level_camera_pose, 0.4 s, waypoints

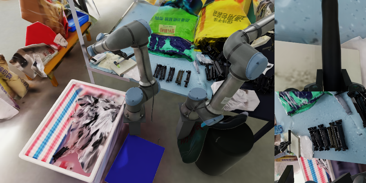R 774 755 980, -65 66 37, 52 74 -42, 88. L -93 1135 1263, 63 77 9, 61 -42 -67, 22. Camera 1968, 0 79 62, 100 0 0
R694689495435566537552574458088 L477784566563577509561458433022

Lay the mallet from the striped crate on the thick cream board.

R693689495 L477788566563577509561458433004
